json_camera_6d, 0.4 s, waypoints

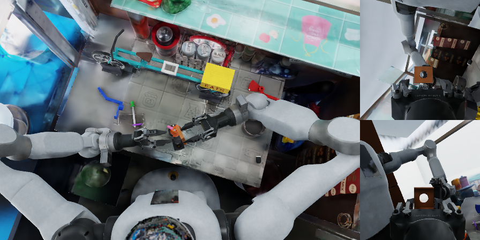R 11 55 976, -92 35 -16, -38 -77 52, 47. L -46 62 984, 98 -9 -18, 20 48 86, 74. Camera 1182, 0 -18 -98
{"right": {"position": [0.011, 0.055, 0.976], "rotation": [-0.063, -0.536, -0.842, -0.380, -0.767, 0.517], "gripper": 0.047}, "left": {"position": [-0.046, 0.062, 0.984], "rotation": [-0.007, 0.874, -0.486, 0.202, 0.477, 0.855], "gripper": 0.074}}

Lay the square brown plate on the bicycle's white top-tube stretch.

{"right": {"position": [0.012, 0.054, 0.977], "rotation": [-0.065, -0.536, -0.842, -0.375, -0.769, 0.518], "gripper": 0.034}, "left": {"position": [-0.029, 0.060, 0.980], "rotation": [-0.011, 0.879, -0.477, 0.212, 0.469, 0.858], "gripper": 0.075}}
